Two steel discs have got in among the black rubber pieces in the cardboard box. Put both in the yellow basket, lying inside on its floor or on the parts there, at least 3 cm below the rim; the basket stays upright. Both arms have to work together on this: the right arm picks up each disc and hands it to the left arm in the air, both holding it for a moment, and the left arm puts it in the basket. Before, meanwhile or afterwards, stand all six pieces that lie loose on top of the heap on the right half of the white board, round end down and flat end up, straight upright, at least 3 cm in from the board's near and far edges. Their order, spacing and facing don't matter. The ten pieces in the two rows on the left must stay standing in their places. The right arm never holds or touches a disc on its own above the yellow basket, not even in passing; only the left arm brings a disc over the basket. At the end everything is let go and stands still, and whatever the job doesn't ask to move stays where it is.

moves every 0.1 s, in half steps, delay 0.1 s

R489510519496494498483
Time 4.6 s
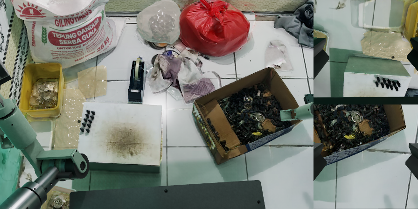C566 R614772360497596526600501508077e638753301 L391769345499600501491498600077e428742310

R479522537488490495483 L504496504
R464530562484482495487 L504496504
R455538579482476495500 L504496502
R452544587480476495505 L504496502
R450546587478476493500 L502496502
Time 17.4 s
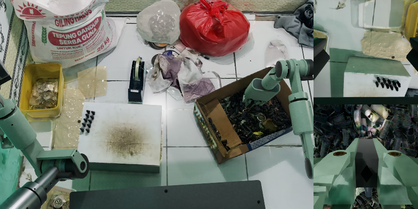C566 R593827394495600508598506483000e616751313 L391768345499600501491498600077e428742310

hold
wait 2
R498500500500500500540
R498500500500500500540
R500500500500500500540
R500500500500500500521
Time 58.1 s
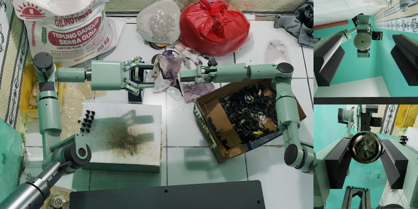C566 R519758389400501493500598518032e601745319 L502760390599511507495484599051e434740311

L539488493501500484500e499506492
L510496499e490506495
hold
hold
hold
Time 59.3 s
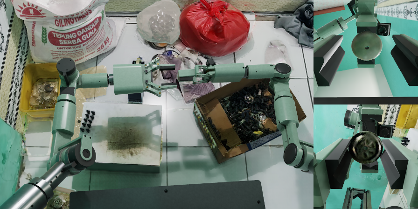C566 R518758389400501493500598517032e601744319 L518760390600500507493484598051e437739310

L500500500500500500495
L500500500500500500494
L500500500500500500494
L500500500500500500494
L500500500500500500494
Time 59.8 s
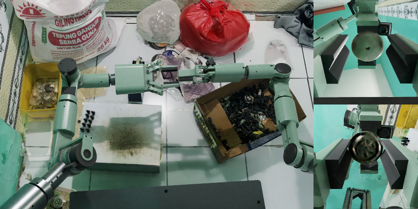C566 R518758389400501493500598517032e601744319 L519760390600500507493484598041e438738310

L500500500500500500494
L500500500500500500494
L500500500500500500494
L500500500500500500494
L500500500500500500495
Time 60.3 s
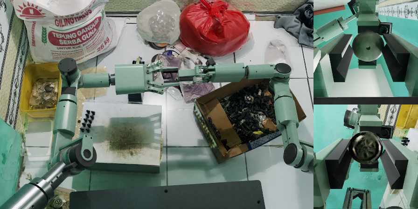C566 R519758389400501493500598517032e601744319 L519760390600500507493484598031e438738310

L500500500500500500494
L500500500500500500494
L500500500500500500495
L502500500500500500494
L500500500500500500494
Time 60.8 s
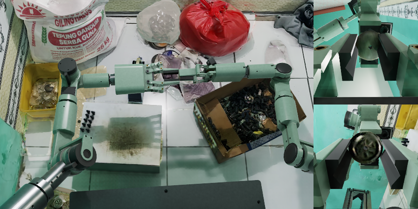C566 R519758390400501494499598518032e601744319 L519760390600500507493484598022e438738310

L500500500500500500495
L500500500500500500494
L500500500500500500494
L500500500500500500495
L500500500500500500495
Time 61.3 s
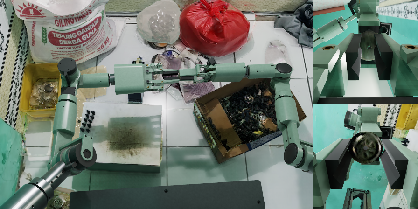C566 R519757390400500494499598518032e601744319 L518760390600500507493483598013e438739310

L500500500500500500495
L500500500500500500495
L500500500500500500495
hold
hold
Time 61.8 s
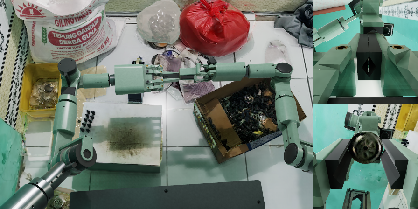C566 R519757390400501495500598518032e601744319 L519760389600500507494484598001e438739310

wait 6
L500500500500500500540
L500500500500500500540
L500500500500500500540
L500500498500500500520
L500500500500500500507
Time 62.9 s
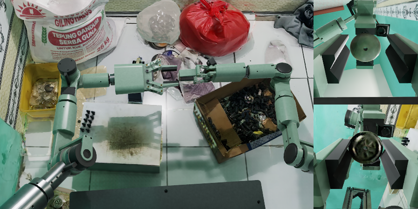C566 R519757389400501493499598518032e601744319 L518760390600500508493484598043e438739310

hold
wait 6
L506496498
L510494499
L512492497
L512492499
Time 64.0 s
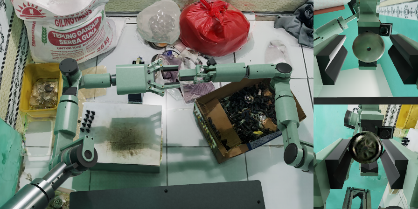C566 R519757389400501493499598518032e601744319 L520759390600500507493484598045e439739310

L508494499
hold
Le490504499
Le490504499
hold
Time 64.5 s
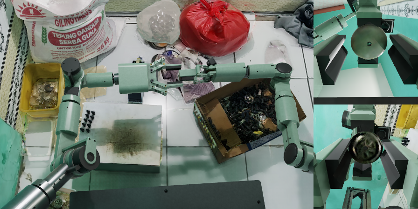C566 R519757389400501493499598518032e601744319 L522757389600500507493483598045e440739309

hold
hold
L500504502
L500506502
L498502502500500500495
L500500502500500500495
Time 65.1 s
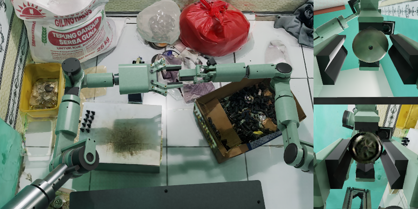C566 R519757389400501493499598518032e601744319 L522758389600500507494484598045e439739309

L500500502500500500495
L500500500500500500494
L500498500500500500494
L500500500500500500494
L500500500500500500494
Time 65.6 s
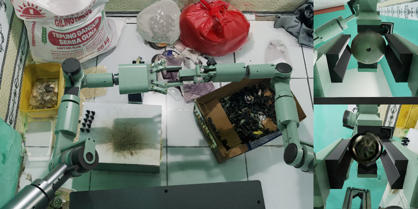C566 R519757389400501493499598518032e601744319 L522759390600501507493484598035e439739309

L500500500500500500494
L500500500500500500495
L500500500500500500495
L500500500500500500507
hold
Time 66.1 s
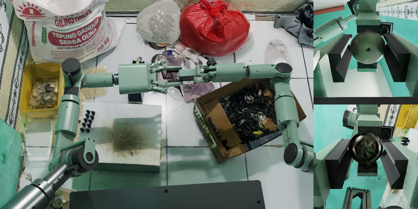C566 R519757389400501493499598518032e601744319 L522759390600501507493484598033e439739309

hold
hold
R498500500500500500519
R500500500500500500519
R500500500500500500515
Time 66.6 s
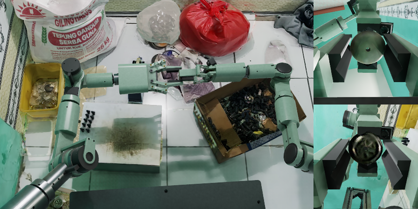C566 R519757389400501493499598518040e601744319 L522759390600501507493484598033e439739309

hold
R524500496500500496500
R549502491501500492500
R581504487503500484500 L476500498
R603506485503500478500 L454502497
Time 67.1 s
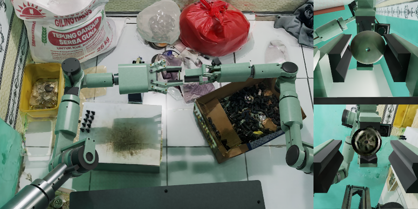C566 R525757388400505493504598518049e604746318 L521758389600501507493484598033e438739309

R613514486512498469500 L422508501499500510500e458520495
R615524488519496459500 L398516501497500518500e448520496
R603528493523494455500 L385524510496500530500
R590532496527492454500 L383530514493500540500
R576532499527488456500 L380530520495500546500
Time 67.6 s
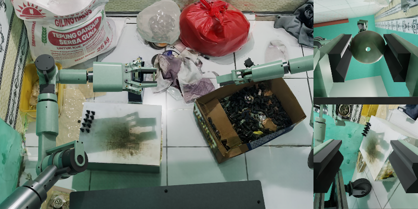C566 R552762385407537494533588533049e619747317 L498763390598517506496487599033e428742310

R570532503527486456500 L382528520495502548500
R562532502525484456500 L382528520495500548500
R558532504525482456500 L380528520495498546500
R554532506523480457495 L380532520495498544500
R552530506521478457495 L382534520495498546500
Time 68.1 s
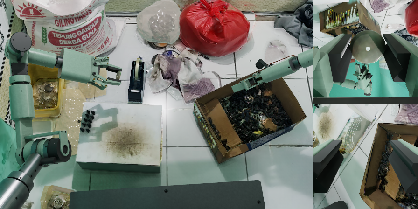C566 R569771385431572495557558558049e629743321 L467770395583556504501492600033e415736318

R552530506519476455495 L382536518497498546500
R552530506517476455494 L382538518499496544500
R552532506515474457494 L384540518499494544500
R552536506513472457494 L385542516499494544500
R554546508511472457494 L385544516501496542500
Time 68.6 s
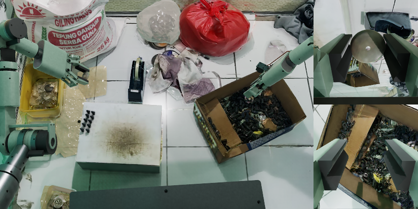C566 R583781386466594496557524579038e633738326 L436781399553585504500495600033e405730323

R554552508509472457494 L387546516503494542500
R552576506507476460494 L387548516503494542500
R548596505504478464494 L387550514503494542500
R536610502501488480494 L389548514503494542500
R520616501500496494494 L391548515503494540500
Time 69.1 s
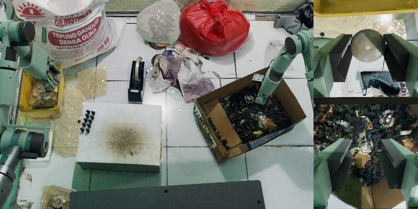C566 R596799388501600500542500591028e633738327 L407792404516598508498492600033e400730323

R514608497500500500494 L411538512504494532500
R508594497498500500494 L429530507504496526500e503512490
R504568498498500500494 L464516504503498514500e508508495
R500548498500500500495 L490504501
R500532498
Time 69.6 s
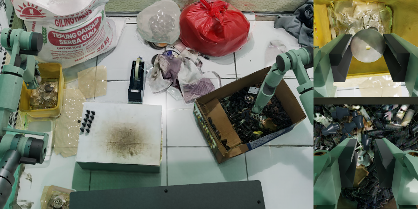C566 R598823388502600499541500591018e632743321 L388800406492599511496488599032e398731321

R502522498
R502510500
hold
hold
hold
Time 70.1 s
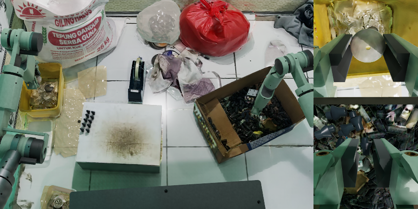C566 R599826388502600499541500591015e632744320 L388800406492599511496488599032e398732321

R500510500 L502526494
R500520500 L503550486
R498520500 L501574486
R498514500 L499590492
R500512500 L498582500
R500512500 L498568506
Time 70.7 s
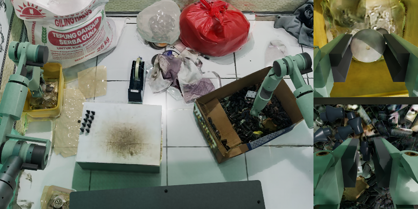C566 R598830389502600499541500591015e631744320 L388816404492599511497488599032e399735318

R500506498 L498548506
L498534506
L498518504500500500514
L500504500500500500514
L500500500500500500511
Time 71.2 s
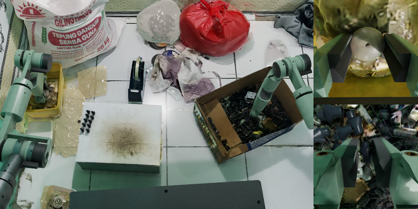C566 R599832388502600499541500591015e631745320 L388827405492599511497489599038e399734319

hold
hold
hold
hold
hold
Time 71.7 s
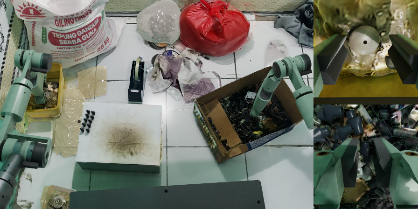C566 R599832388502600499541500591015e631745320 L388827405492599511497489599045e399734319

hold
hold
hold
R500502500500500500495
R500500500500500500495
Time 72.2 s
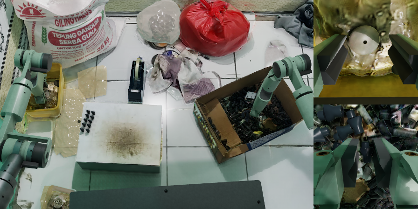C566 R599832388502600499541500591014e631745320 L388827405492599511497489599045e399734319

R500500502500500500495
R500500502500500500495
R500500500500500500495
R500500500500500500495
R500490500500500500507
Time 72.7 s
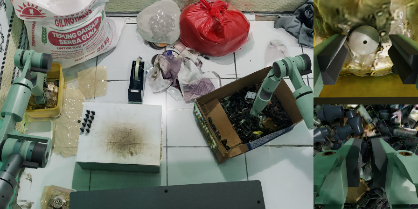C566 R599832388502600499541500591010e631745320 L388827405492599511497489599045e399734319

R500478502
R500476502
R500476502
R498486500
R500496500
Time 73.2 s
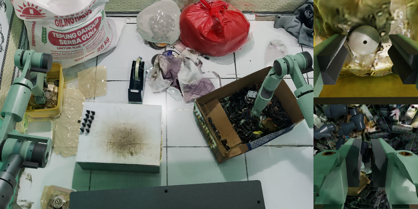C566 R599828388503600499541500591010e632744320 L388827405492599511497489599045e399734319

hold
hold
Re523486512
Re544470525
R502498504e550460531
R502496504e546456533
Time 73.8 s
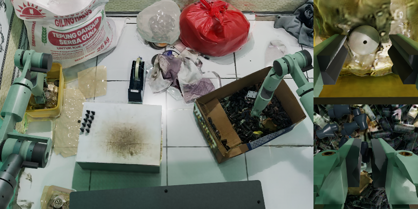C566 R599828387502600498541501591010e637740323 L388827405492599511497489599045e399734319

R502496504e544452535
R504498504e538450537
R502496504e532448536
R500496502e527444538
R500498504e521442538
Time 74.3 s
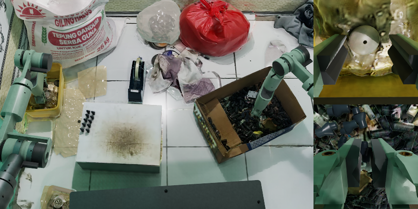C566 R599828387503600498542501591010e647728332 L388827405492599511497489599045e399734319

R502498504e514446535
R502496504
R500496504
hold
hold
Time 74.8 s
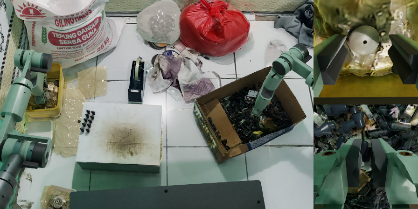C566 R599828388503600498541500591010e650719338 L388827405492599511497489599045e399734319

hold
R498476500 L502482498
R496452500 L502464496
R488418505 L502442494
R481394507502500502500e512486501 L505428492
R475380508504500504500e510490499 L502422494
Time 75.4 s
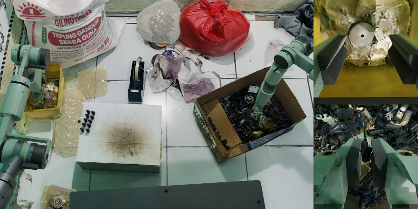C566 R596815388502600499541500591010e652715340 L389817405492599512497488599045e399735318

R476382502504500504500 L500418496
R454388495505498510500 L500434498
R433396487509498519500 L500450502
R410428472514498529500e514530475 L500476500
R394454463518500535500e515554457 L500492500
